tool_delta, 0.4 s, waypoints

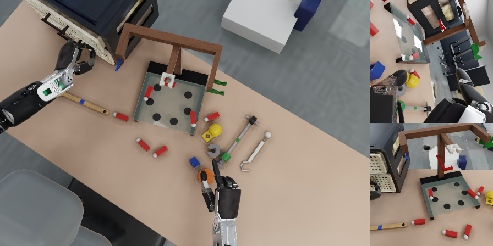R 81 952 90, -27 20 94, 34 -89 29, 69, tips 22 -3 163, 10 81 151, -2 34 79, -16 33 80, -26 24 71. L -287 1039 490, 46 58 67, -28 -62 73, 0, tips -24 38 155, -10 47 144, 2 34 81, 17 32 80, 27 23 72. Camera 1097, 1 97 23, 100 -1 0

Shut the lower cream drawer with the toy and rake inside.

R500500500500500500499t500500500i500500500 L499501501i500500500
